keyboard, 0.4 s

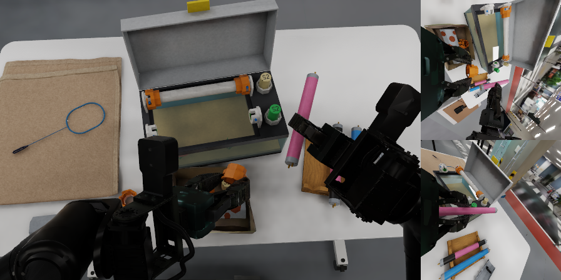R 172 623 313, -18 70 70, 83 48 -27, 24. L 36 624 202, 55 63 55, 83 -45 -31, 41. Camera 824, -1 91 41, 100 1 0

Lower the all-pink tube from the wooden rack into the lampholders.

R> a26 r1 w3 i1 j5 x7 L> d16 f1 s2 l1 x5
